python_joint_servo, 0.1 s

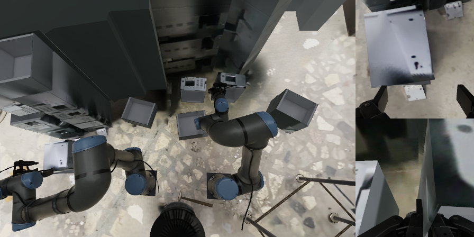R joints -72 -123 -121 21 76 13, 685 -234 224, 74 -1 -67, -3 -100 -1, 4. L joints 18 -94 -106 -69 70 103, 60 794 365, 32 10 -94, 8 -99 -8, 87. Camera 76 -26 1376, 30 5 -95, 4 -100 -4
right.servo_j([-1.259, -2.148, -2.118, 0.372, 1.332, 0.227])
right.gripper.move(0.004)
left.servo_j([0.310, -1.647, -1.851, -1.211, 1.225, 1.793])
left.gripper.move(0.087)

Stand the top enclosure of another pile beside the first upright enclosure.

right.servo_j([-1.263, -2.224, -2.121, 0.483, 1.338, 0.184])
right.gripper.move(0.000)
